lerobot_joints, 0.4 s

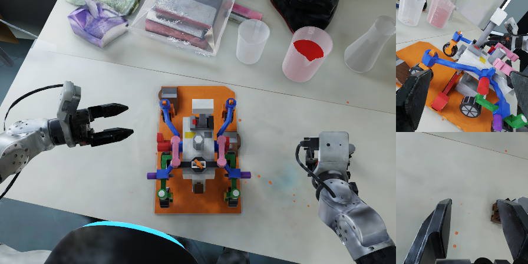R joints -13 -79 22 -18 79 25 -24, 329 -279 78, 81 -9 -58, 5 -97 22, 41. L joints -38 86 -57 -1 -99 -2 -52, 297 136 155, 41 -90 -15, -78 -43 46, 73. Camera 83 -44 682, 37 6 -93, 16 -99 0
{"right_j1.pos": -13.4, "right_j2.pos": -79.3, "right_j3.pos": 22.1, "right_j4.pos": -17.6, "right_j5.pos": 79.3, "right_j6.pos": 25.5, "right_j7.pos": -24.1, "right_grip.pos": 50, "left_j1.pos": -38.4, "left_j2.pos": 85.6, "left_j3.pos": -56.5, "left_j4.pos": -0.8, "left_j5.pos": -99.2, "left_j6.pos": -1.7, "left_j7.pos": -52.2, "left_grip.pos": 89}

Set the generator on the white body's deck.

{"right_j1.pos": 10.0, "right_j2.pos": -69.4, "right_j3.pos": 14.5, "right_j4.pos": -6.2, "right_j5.pos": 69.9, "right_j6.pos": -9.4, "right_j7.pos": -11.2, "right_grip.pos": 51, "left_j1.pos": -38.4, "left_j2.pos": 85.6, "left_j3.pos": -56.5, "left_j4.pos": -0.8, "left_j5.pos": -99.2, "left_j6.pos": -1.7, "left_j7.pos": -52.2, "left_grip.pos": 90}
